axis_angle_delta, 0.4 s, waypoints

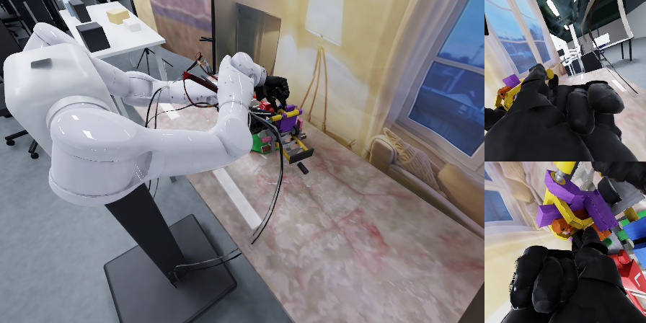R 599 -38 237, -3 -33 -94, -97 24 -5, 8, tips -7 -140 175, -8 -162 177, -18 -134 104, -4 -136 98, 14 -135 95. L 513 -91 266, 59 -63 51, -15 -70 -70, 13, tips 17 142 190, 14 166 179, 1 131 108, 14 131 99, 30 132 94. Camera 39 -550 773, 39 54 -75, 81 -59 0

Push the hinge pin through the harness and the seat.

right position: 0.0 0.0 -0.1; rotation: 0.04 0.34 -0.94 0.4; gripper: 1.7; thumb: -0.3 0.2 0.2; index: -0.1 -0.2 0.2; little: 0.0 0.0 0.0
left position: 0.0 0.0 0.0; rotation: -0.49 -0.61 -0.62 0.1; gripper: 0.0; thumb: 0.0 0.0 0.0; index: 0.0 0.0 0.0
